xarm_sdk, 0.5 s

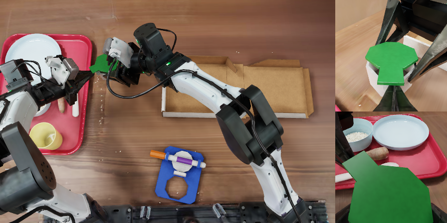R 421 205 128, 18 86 -48, 98 -20 0, 63. L 389 259 144, 53 -78 -34, -82 -57 3, 0. Camera 45 44 905, 29 0 -96, -2 -100 -1
right.set_servo_cartesian([421.2, 205.0, 127.7, -179.8, -61.4, 78.2])
right.set_gripper_position(563)
left.set_servo_cartesian([388.6, 259.1, 144.4, 174.9, -70.0, -50.2])
left.set_gripper_position(0)

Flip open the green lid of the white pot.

right.set_servo_cartesian([421.5, 203.9, 126.8, -179.3, -61.1, 77.6])
right.set_gripper_position(465)
left.set_servo_cartesian([412.3, 230.6, 183.6, 180.7, -72.0, -56.9])
